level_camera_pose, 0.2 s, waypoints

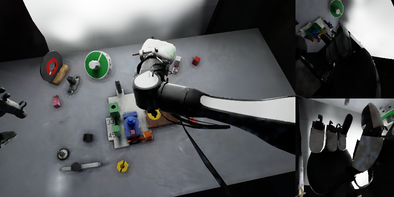R -8 520 344, -60 73 33, -44 4 -90, 26, tips 43 100 68, 46 48 73, 27 74 4, 40 74 -9, 51 73 -27. L -322 448 142, 67 74 -10, 42 -26 87, 34, tips 35 -103 70, 35 -43 72, 12 -75 5, 24 -77 -10, 38 -77 -26. Camera 640, 0 90 43, 100 0 0
R498630336440573533456504410026t500500500i500500500m500500500r500500500l500500500 L420612286567574490542474587034t500500500i500500500m500500500r500500500l500500500

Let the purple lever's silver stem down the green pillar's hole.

R501630343439569539448503414025i500501500 L420613285567573489543474587040i500499500
